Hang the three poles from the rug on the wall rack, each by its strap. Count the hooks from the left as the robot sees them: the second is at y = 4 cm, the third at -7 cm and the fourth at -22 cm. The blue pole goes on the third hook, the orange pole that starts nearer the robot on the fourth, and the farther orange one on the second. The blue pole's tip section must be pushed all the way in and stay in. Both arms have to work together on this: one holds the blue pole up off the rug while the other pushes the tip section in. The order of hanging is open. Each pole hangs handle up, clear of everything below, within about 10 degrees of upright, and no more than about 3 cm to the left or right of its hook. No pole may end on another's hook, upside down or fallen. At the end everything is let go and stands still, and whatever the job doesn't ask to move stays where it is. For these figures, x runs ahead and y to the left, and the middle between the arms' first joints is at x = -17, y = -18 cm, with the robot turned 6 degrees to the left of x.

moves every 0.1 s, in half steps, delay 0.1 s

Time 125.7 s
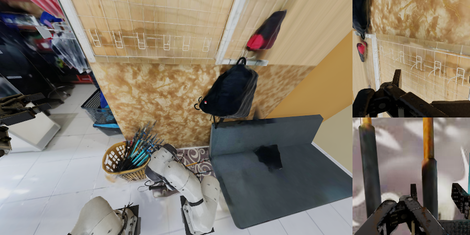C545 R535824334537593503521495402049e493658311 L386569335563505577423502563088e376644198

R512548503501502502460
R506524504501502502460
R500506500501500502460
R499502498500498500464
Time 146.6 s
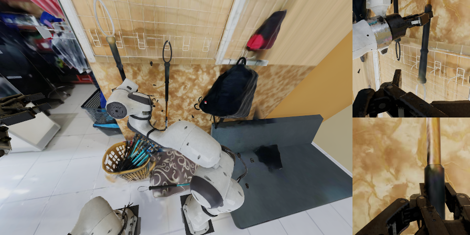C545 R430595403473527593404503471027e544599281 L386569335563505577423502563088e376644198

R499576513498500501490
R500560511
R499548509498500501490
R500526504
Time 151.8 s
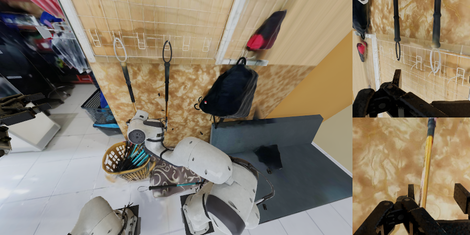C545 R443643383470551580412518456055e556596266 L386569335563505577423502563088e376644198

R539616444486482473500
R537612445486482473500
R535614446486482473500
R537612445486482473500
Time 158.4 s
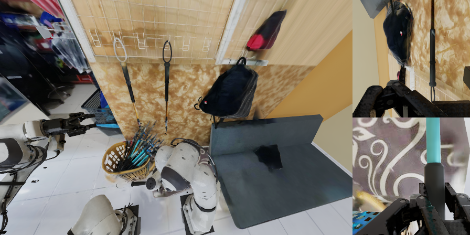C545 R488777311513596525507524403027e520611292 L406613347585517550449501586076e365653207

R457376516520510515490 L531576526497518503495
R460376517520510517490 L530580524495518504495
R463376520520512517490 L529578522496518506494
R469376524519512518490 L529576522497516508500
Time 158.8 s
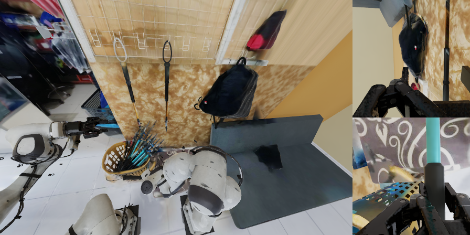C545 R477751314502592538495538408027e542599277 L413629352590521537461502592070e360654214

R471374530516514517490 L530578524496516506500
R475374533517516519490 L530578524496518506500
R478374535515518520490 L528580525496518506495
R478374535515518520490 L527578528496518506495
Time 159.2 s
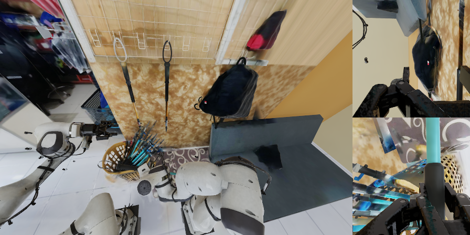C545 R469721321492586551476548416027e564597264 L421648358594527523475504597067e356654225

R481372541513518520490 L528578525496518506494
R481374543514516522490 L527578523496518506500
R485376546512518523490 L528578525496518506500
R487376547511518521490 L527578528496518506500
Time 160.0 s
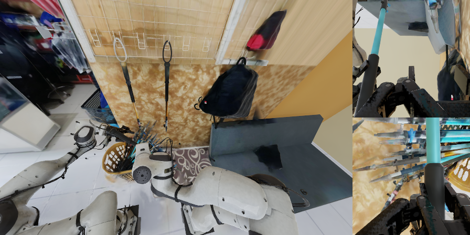C545 R460672339479572566440544433027e581601252 L434678367594534498499508600056e353656249

R493378555507518525490 L506530508497506503500
R494378557507518525490 L502520506499504503500
R497378558505518526490 L496508502
R494378557505516526490 L496504500
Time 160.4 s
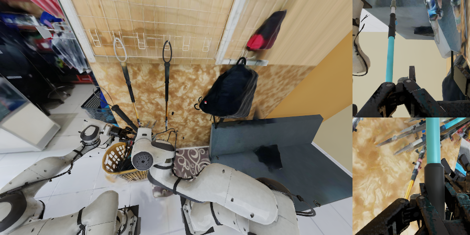C545 R457643352473563573422531445027e579601251 L437684368593535493504509600055e353657254

R492380558505516526490 L496500500
R490378559505516526490 L496502500
R492380558505518526490 L496502500
R492378558505518526490 L496502500
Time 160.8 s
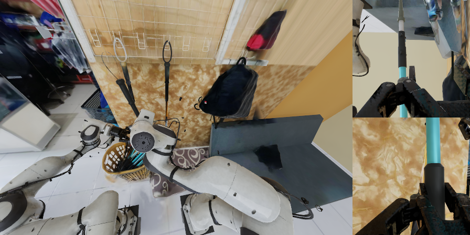C545 R455621363470555578413517455027e575600252 L437684369593535493504509600055e353657255

R492386551506516524490 L496502500
R494394548505514522490 L496502500
R497416538503512518490
R498430531502510514490
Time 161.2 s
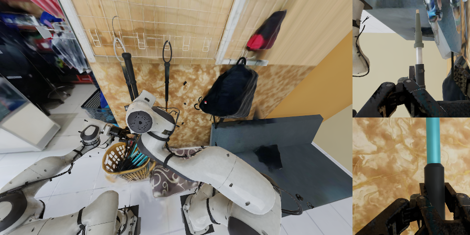C545 R453598374469547583406501465027e568598256 L436684369593536493504509600055e353657255

R499454518501508508490
R502470510502506504490
R505486502
R506490499
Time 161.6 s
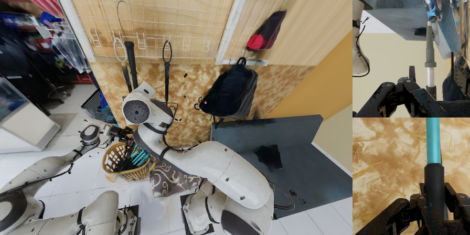C545 R452590378470544585405496469027e565597258 L436684368593536493504509600055e353657255

R506494499
R506494499
R506494499
R504496498
R504498498
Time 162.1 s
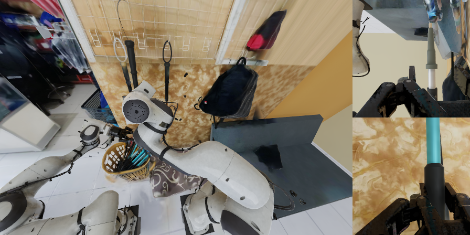C545 R452590378471544585405496469027e564597258 L436684368593536493504509600055e353657255

R504498500
R506496499
R504496498
R504496498
R504496498
R504496498
R504496498
R504498498
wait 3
L517506499
L533512501
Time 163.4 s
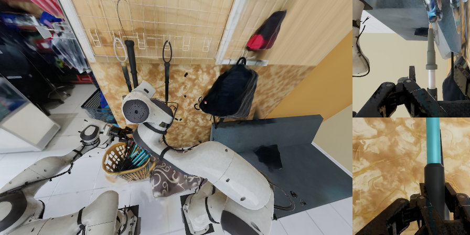C545 R453589378471544585405496470027e564597258 L436684368593536493504509600055e353657255

L560524503500500500493
L572530506500500500493
L568528506500498500492
L557522506
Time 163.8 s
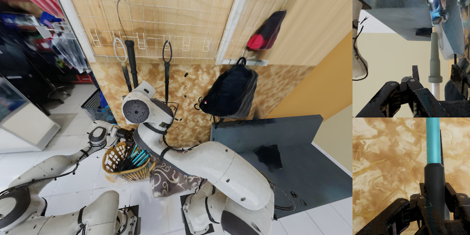C545 R453589378471544585405496470027e564597258 L448689368593535492505509599047e353657258

L533514501500498500460
L522510501500500500460
L508504503500500500460
L503500503503500501469
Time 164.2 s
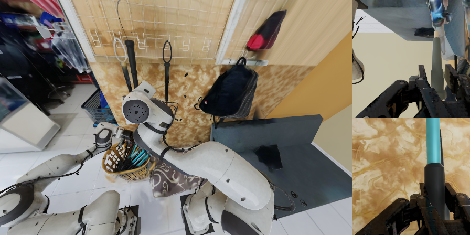C545 R453589378471544585405496470027e564597258 L455692368593535493504509599026e353657260

L502498504502500499479
L501498502500500500486
L501498502500500500486
L502494506500500500486
L502490510
L500488511
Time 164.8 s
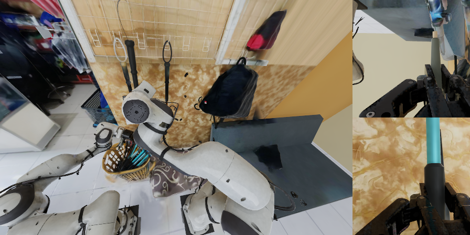C545 R453589378471544585405496470027e565597258 L455692369593535493504509600014e353657261

L501486513
L500486511
L502488510
L502486510
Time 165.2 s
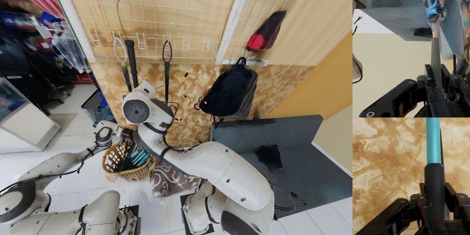C545 R453589378471544585405496470027e565597258 L455690371593536493504509600014e354657262

L503486512
L502486510
L502486510
L500486511
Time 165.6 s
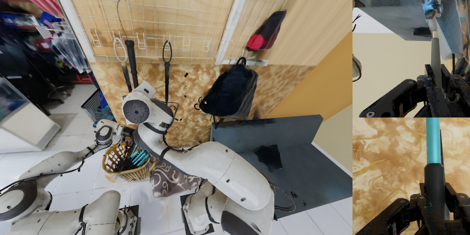C545 R453589378471544585405496470027e565597258 L455689372593536493504509600014e354657264

L502486510
L502486510
L503484512
L502484510
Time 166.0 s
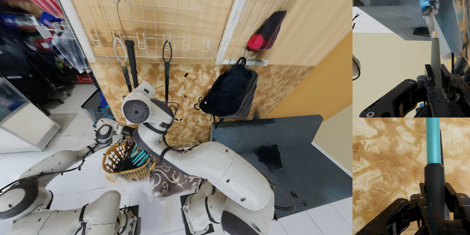C545 R453589378471544585405496470027e565597258 L455687374593536493504509600014e355656265

L501484508
L502484504
L503482501
L503478501
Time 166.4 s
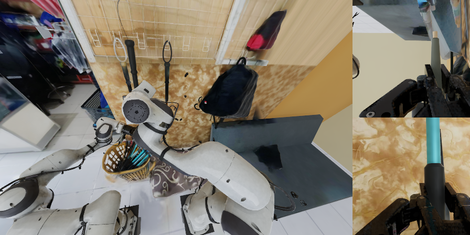C545 R453589378471544585405496470027e565597258 L455685375593536493504509600014e355656266

R500504500 L503476501
R500506500 L503472501
R500508500 L504476500
R500512500 L500500500500500500490
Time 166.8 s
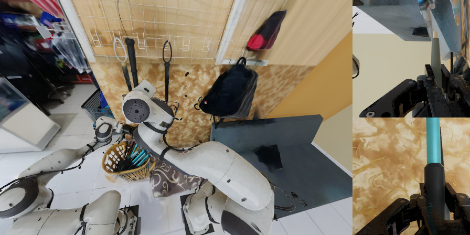C545 R453588378471543585405496470027e565597258 L455684375593537493504509600014e355655266

R500512500 L500500500
R500510500
L501488502
L501490502500500500540
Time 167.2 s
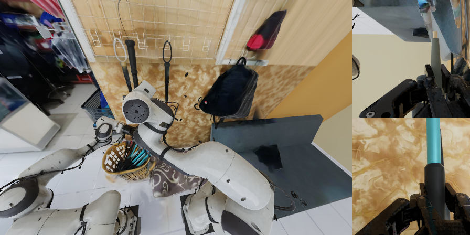C545 R453589378471544585405496470027e565597258 L455685375593537493504509600014e355655266

L501490502500500500540
L500492500500500500539
R499488498 L498502501500500500530
R500490500 L486500502500500500521
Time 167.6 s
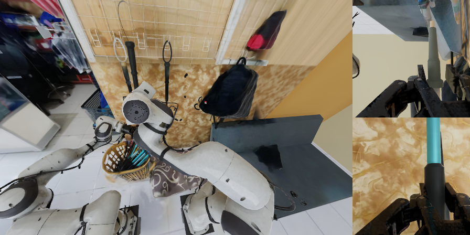C545 R453590378471544585405496469027e565597258 L455684375593537493504508600038e355655266

L475494502500500500511
L446480501
L427472503
L415468506
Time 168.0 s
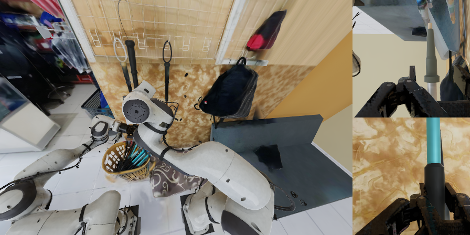C545 R453589378471544585405496469027e565597258 L447681376593537494504508600054e355655264

L422472505
L448480505
L467488503
L488498503
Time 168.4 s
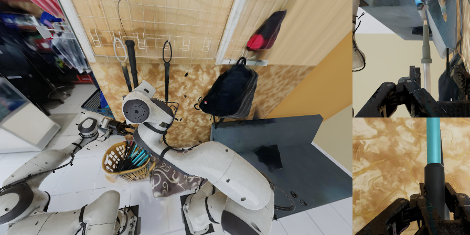C545 R453589378471544585405496469027e565597258 L432675377593537493504508600054e355654262

L496502502
L503504501
L501504502
L501504502
L501504502
L501504502
L501504502
L501504502
L501504502
hold
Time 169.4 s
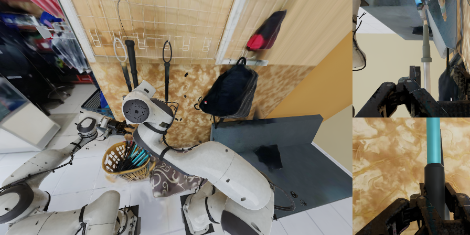C545 R453589378471544585405496469027e564597258 L431674377593537493504508600054e355654262

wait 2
R507486521506504499490
R514472544513508501490
R519458575520514500490
R519454590524518501490
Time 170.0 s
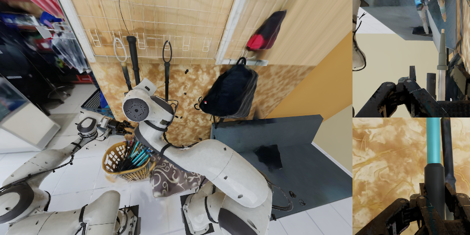C545 R456584387476537590403499475027e561597261 L432675377593537493504508600054e355654262

R517476584520516500490
R509504568515512500490
R506544545507506501490
R502564534
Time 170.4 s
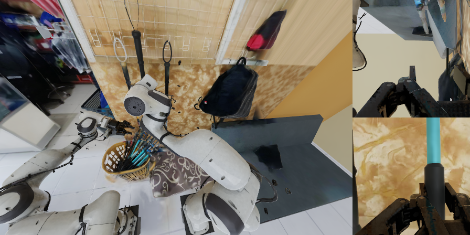C545 R459583401485527595401501484027e556596266 L432675377593537493504508600054e355654262

R498588527497500499490
R499588524
R496588521498500501490
R499588522498498501490
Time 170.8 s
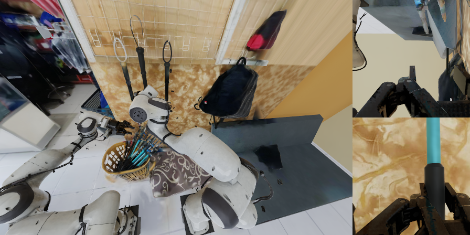C545 R459601407486528595401501486027e554596269 L432675377593537493504508600054e355654262

R499558518497498499490
R498528512497500499490
R497504519494500501490
R498508531487500499490
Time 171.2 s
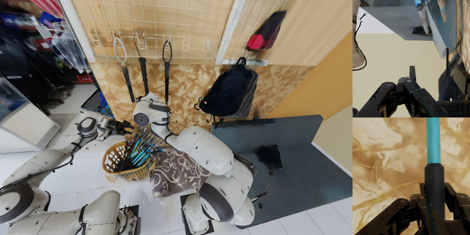C545 R459612411486531594401501485027e552597273 L432675377593537493504508600054e355654262

R495516535487500499490
R496522526491500499490
R499536507
R501542502
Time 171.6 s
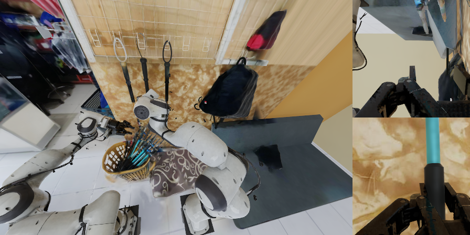C545 R458616417487537592401500486027e550597277 L432675377593537493504508600054e355654262

R501530497
R502520499
R502506499
R502506499
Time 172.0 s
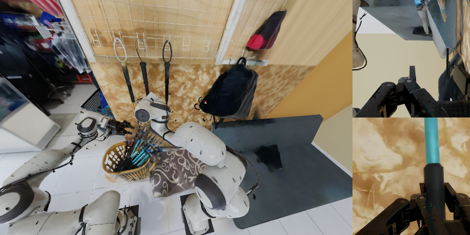C545 R458621417487537592401501485027e550597278 L432675377593537493504508600054e355654262

R502506499
R501506497
R501506497
R504506498
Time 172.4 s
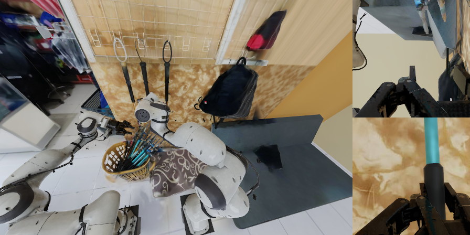C545 R458621417486537592401500485027e550597278 L432675377593537493504508600054e355654262

R504506498
R502506499
R501506497
R501506497
R501506497
R501506497
R501506497
R502506499
R502504499498500501528
R501504497498500501528
R501504497498500501528
R499496498501498497520
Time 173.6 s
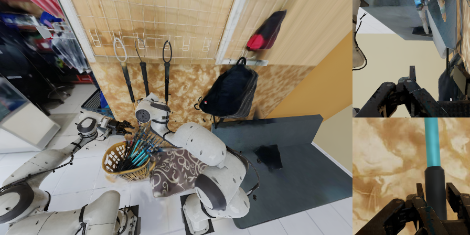C545 R458622417486538592401499486044e550597277 L432675377593537493504508600054e355654262

R500488485502498499511
R503486472
R508476442
R513468423
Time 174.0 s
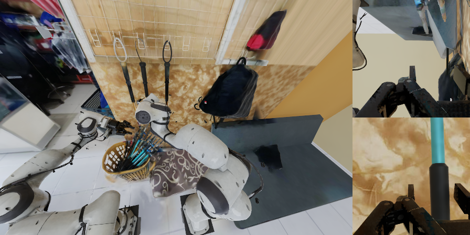C545 R459619412485537592401499485055e553597272 L432675377593537493504508600054e355654262

R513464409
R514464411
R512472425
R511474434
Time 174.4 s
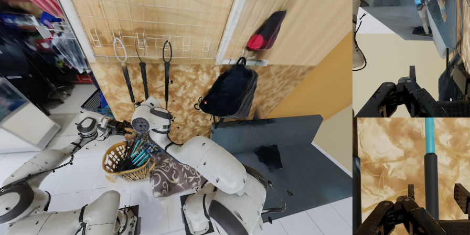C545 R461613395486537592401499485055e558597260 L432675377593537493504508600054e355654262

R507484456
R505488472
R501496491
R498496496
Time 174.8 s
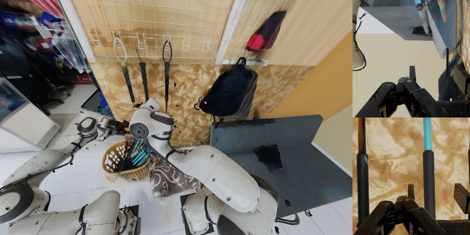C545 R463610387486537592401499485055e562598254 L432675377593537493504508600054e355654262

hold
R499496498
hold
hold
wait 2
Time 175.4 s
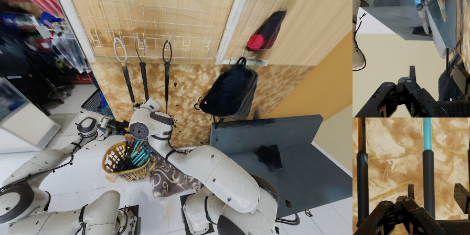C545 R463609387486537592401500485055e562598254 L432675377593537493504508600054e355654262

hold
hold
hold
hold
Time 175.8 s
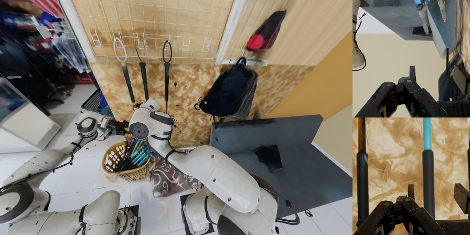C545 R463609387486537592401500485055e562598254 L432675377593537493504508600054e355654262

hold
hold
hold
hold
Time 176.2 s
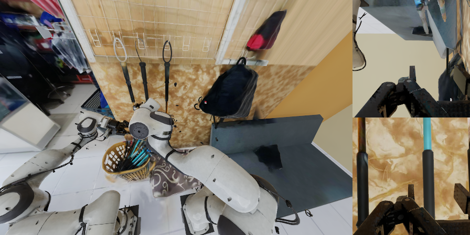C545 R463609387486537592401500485055e562598254 L432675377593537493504508600054e355654262

hold
hold
hold
hold
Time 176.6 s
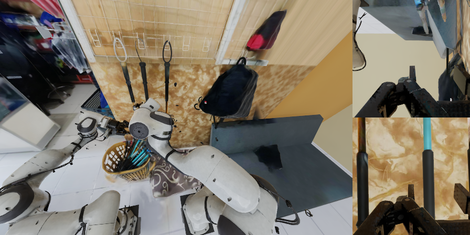C545 R463609387486537592401500485055e562598254 L432675377593537493504508600054e355654262

done
